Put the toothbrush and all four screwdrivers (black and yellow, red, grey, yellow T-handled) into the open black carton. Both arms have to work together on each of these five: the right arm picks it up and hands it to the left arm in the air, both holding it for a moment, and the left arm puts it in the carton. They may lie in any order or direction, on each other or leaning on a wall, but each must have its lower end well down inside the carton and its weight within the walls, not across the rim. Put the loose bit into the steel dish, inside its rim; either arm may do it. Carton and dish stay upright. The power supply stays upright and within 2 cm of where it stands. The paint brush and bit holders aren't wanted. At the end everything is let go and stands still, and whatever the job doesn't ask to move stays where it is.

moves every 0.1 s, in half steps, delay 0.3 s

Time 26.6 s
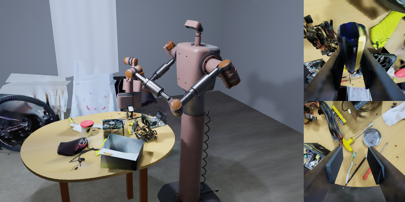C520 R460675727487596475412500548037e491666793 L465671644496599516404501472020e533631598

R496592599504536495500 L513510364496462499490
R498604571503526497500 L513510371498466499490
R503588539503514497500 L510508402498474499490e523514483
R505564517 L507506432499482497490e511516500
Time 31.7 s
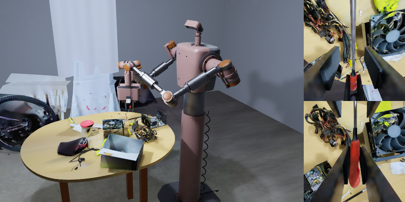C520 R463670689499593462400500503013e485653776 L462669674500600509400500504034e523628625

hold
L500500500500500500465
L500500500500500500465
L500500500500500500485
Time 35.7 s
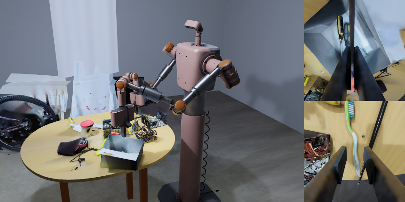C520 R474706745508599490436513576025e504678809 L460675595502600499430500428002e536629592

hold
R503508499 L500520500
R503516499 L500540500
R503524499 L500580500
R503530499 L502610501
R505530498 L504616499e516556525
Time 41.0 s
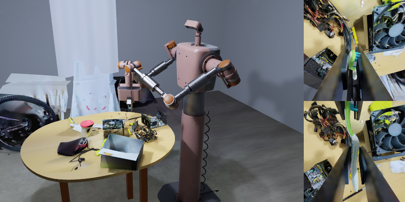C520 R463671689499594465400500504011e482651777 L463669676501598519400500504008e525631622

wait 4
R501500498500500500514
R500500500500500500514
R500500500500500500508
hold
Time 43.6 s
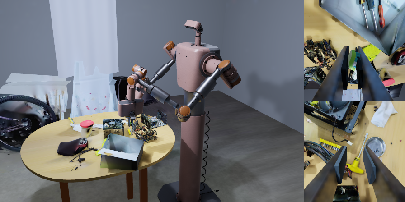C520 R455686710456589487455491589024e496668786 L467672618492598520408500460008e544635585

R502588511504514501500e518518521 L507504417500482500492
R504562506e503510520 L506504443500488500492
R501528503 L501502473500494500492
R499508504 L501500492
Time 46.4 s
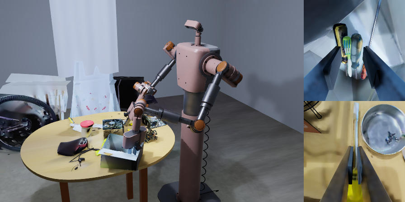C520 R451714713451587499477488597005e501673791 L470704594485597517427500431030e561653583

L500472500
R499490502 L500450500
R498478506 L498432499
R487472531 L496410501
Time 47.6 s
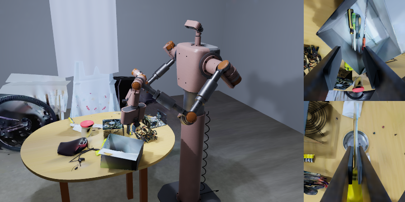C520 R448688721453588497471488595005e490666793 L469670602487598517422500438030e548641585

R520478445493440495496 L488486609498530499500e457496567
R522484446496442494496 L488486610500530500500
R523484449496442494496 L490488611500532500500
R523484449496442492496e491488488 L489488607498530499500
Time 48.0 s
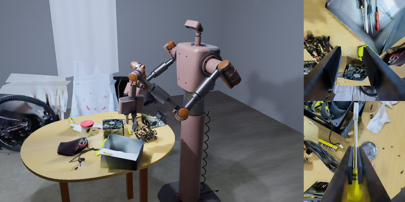C520 R453677709461589475434492575005e484661792 L467666624491597520410500457030e540639595

R521484448498442493496e493484478 L488486609498530499500
R521484448498446493496 L488486609500532500500
R520482450498450493496 L490488609500532500500
R515488465499464496496 L491504601498526499500e472464543
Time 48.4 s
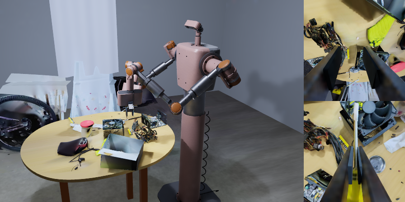C520 R458674699480590460408496539005e481658792 L464663646495598521402500478030e532636607

R509492476499476496496 L492518593498524499500e479470535
R505496487501488498496 L496540558498516499500
R502496494e509504486 L498556533
Re512508490 L500552517
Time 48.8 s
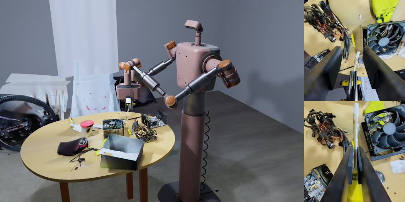C520 R461671690496590456400500508005e479653787 L462663668500598521400500499030e526630617

L503540510e504502484
L502520505e500494481
L500506500
hold
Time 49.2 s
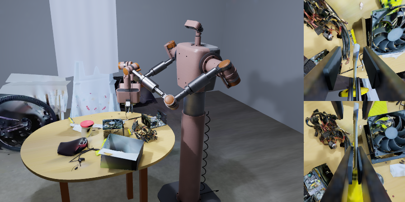C520 R462670689498590456400500504005e479653785 L462672675501598521400500504030e525632621

hold
hold
hold
L496500499500500500469
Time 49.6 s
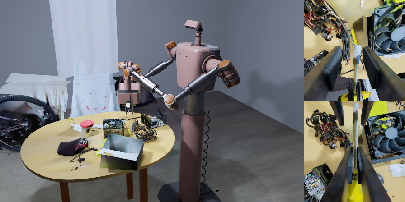C520 R462670689498590456400500504005e479653785 L462674675501598521400500504030e525631619

L491500501500500500469
L494500500500500500489
L498500499500500500494e498492493
L500500500500500500494
L500500500500500500494
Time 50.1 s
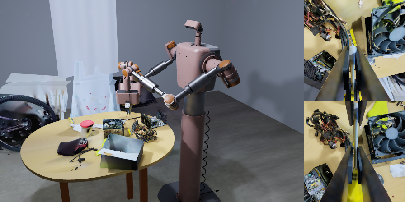C520 R462670689498590456400500504005e479653785 L461674675501598521400500505006e525630619

hold
hold
hold
hold
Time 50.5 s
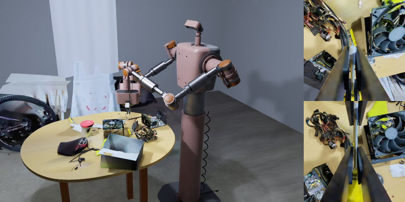C520 R462670689498590456400500504005e479653785 L461674675501598520400500505006e525629618

R500502500500500500518
R500500500500500500518
R500500500500500500510
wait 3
R499482508
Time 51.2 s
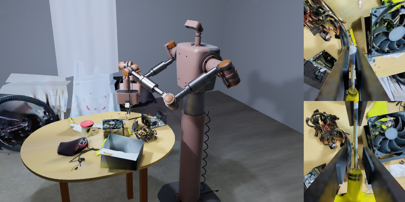C520 R462670689498590456400500504022e479653785 L461674675501598521400500505006e525629618

R500466517
R493456544502490501500
R486454569506478500500
R468490593513462500500 L496500482498506499494
R458528604516450504500e480498550 L493500466496514501494e497480480
R453548613518448504500e487506555 L487498436493526502494e496470471
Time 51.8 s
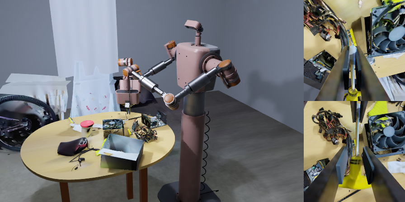C520 R462664695501591458400500498022e477651787 L461674675501598521400500505006e525629618

R456552610518448502500 L481498410489538500494
R456550610517448506500 L476498389487542502494
R455550611516448508500 L474494378485546505494
R455550613516448510500e493504561 L474494373487548506494e506482466
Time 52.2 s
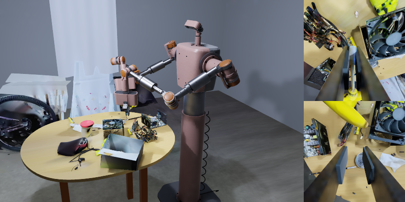C520 R454669716512595470408499460022e472649797 L459674666503599516402500521006e524625614

R453550613515448512500e500508559 L474496373487548508494e509490469
R456550610512448513500 L475498376488546509494
R455550611512448515500 L474496373488548509494
R455556611509448516500 L472496371490548511494
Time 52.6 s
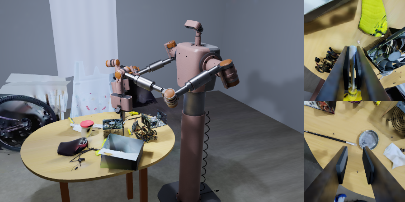C520 R445679739514598486433499426022e468648811 L454673642504600506417500556006e525619607

R456564610509448516500e523518589 L474496372489548513494e523504455
R469582585506462513500e535532568 L479496382491544512494e523510461
R481596559503478510500 L479498399496538511494
R493580531501488503500 L485498424497526508494
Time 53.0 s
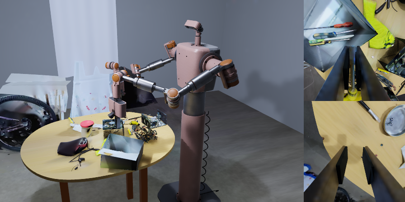C520 R436690761505600497469499405022e469649827 L448672616496600498444500583006e528615597

R499560515 L492500446496516505494
R499530502 L494498475499508502494e503506497
R500508500 L499500491e500508506
hold
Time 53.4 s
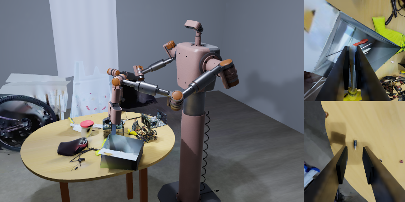C520 R432707771500600499485499401022e475654837 L444673595489599495468501595006e532616590

hold
hold
hold
R500510500 L500520500
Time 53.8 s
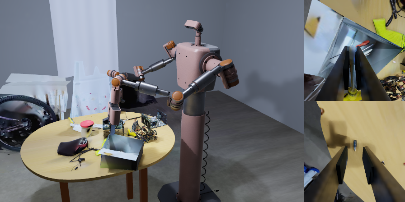C520 R432708771500600500484500401022e476655837 L444672595488599496469500595006e532617590

R500518500 L500538500
R502524501 L500574500
R502528501 L500602500
R502526501 L504610501e511562523
R502520501 L504602501e509556527
R500516500 L501576504
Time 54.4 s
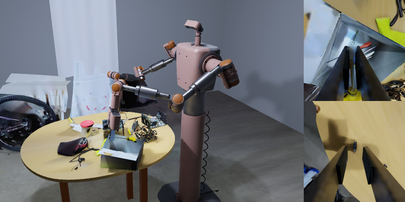C520 R432712771500600499484499401022e477656837 L443685595488599497469499595006e533623592

R500516500 L501552503
R500510500e508510495 L502526501
Re506508496 L500508500
hold
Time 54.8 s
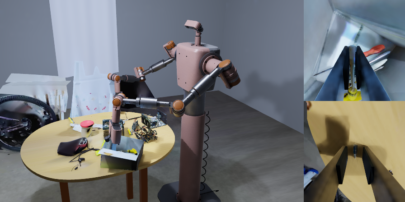C520 R432716771500600499484500401022e478657837 L444701595489599496469500595006e535630595

hold
hold
hold
R500502500500500500478 L500500500499500502534
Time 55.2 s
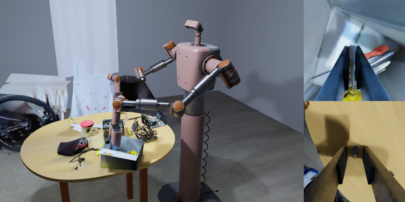C520 R432716771500600500484500401022e478658837 L444703595489599496469500595006e535631595

R500502500499500502478 L500500500499500502534
L500500500500500500522
hold
hold
hold
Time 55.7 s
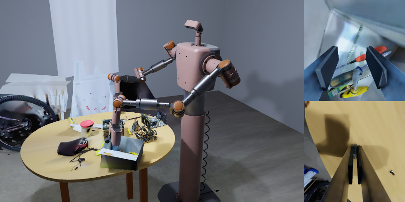C520 R431716772499600500484500401005e479658837 L444702595488599496470500595039e535631595

L500494500
L500488500
R502482501 L500476500
R501460498 L500468500
R505450463500518500496 L498458499
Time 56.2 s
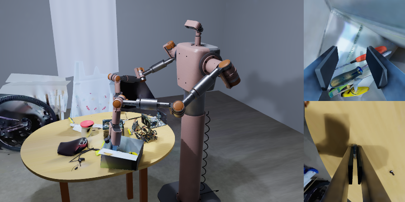C520 R431716772499600500485499401005e478658837 L444702595488599496470500595040e535631595

R507450428500536500496 L500452500
R515470393500548500496 L500442500
R516490378500556500496 L498438499
R520498369498556499496e513512371 L498440499
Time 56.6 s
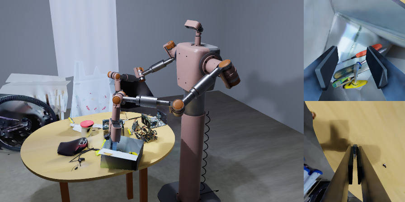C520 R433710767500600500474500403005e477657832 L444695595489599496470500595040e534629594

R520498369498558499497e520506369 L498444499e491488507
R522498374498554499497 L498456499e492492510
R521500384500550500497 L499464502
R514496416500538500497 L499472502
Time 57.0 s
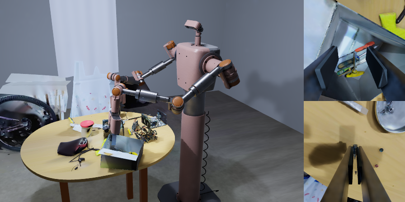C520 R436708743500600500436500423005e477658810 L444684595489599496469501595040e533624593

R511496440500524500497 L499480502
R504498472500512500496 L499490502
R501498492
hold
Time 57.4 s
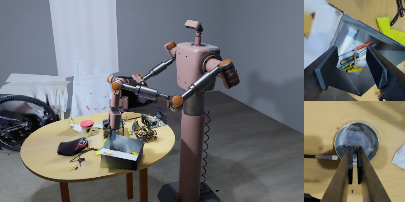C520 R439708723500600500415500448005e480657791 L444677594489599496469501595040e532623594

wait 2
R498514499
R496528501
R497536501
R499536502
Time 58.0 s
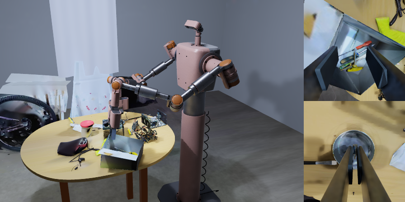C520 R439708720500600500413500451005e481656788 L444676594488599496469501595040e532622593

R502522501
R502506501
hold
hold
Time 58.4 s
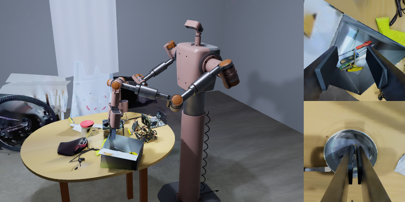C520 R439714721500600500413500451005e482657789 L444676594488599496469501595040e532622593

R500500500500500500514
R500500500500500500508
hold
hold
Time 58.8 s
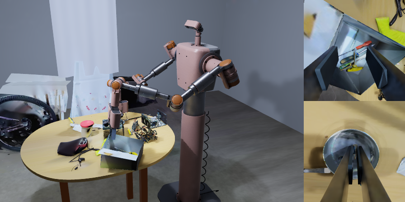C520 R439714721500600500413500451007e482657789 L444676594488599496469501595040e532622593

hold
hold
hold
R500482500
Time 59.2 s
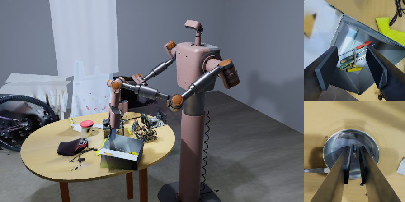C520 R439714721500600500413500451012e482657789 L444676594489599496469501595040e532622593

R500466500
R498440499
R498420499
R497430497
R497448497
R498474499
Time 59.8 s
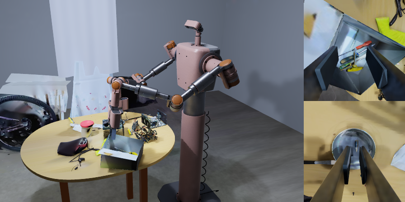C520 R439706721500600500413501450012e480655788 L444676594489599496469501595040e532622593

R500490500
hold
hold
hold
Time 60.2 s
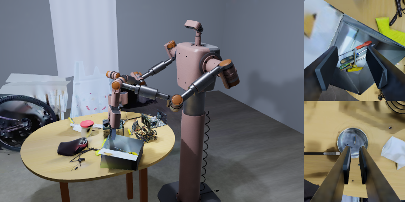C520 R439697721500600500413500450012e477652787 L444676594488599496469501595040e532622593

hold
hold
hold
hold
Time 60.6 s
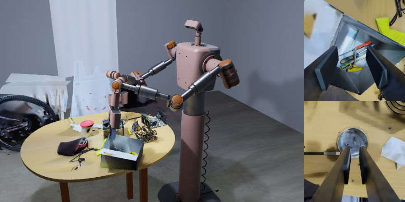C520 R439697721500600500413500450012e477652787 L444676594488599496469501595040e532622593

hold
hold
hold
hold
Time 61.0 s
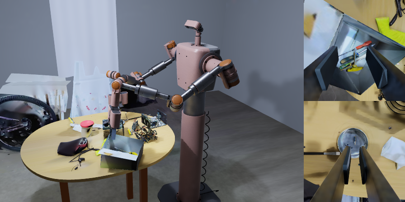C520 R439697721500600500413500450012e477652787 L444676594488599496469500595040e532622593

hold
hold
hold
hold
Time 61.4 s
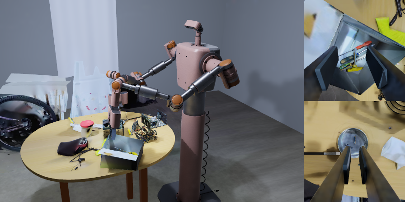C520 R439697721500600500413500450012e477652787 L444676594488599496469500595040e532622593

done
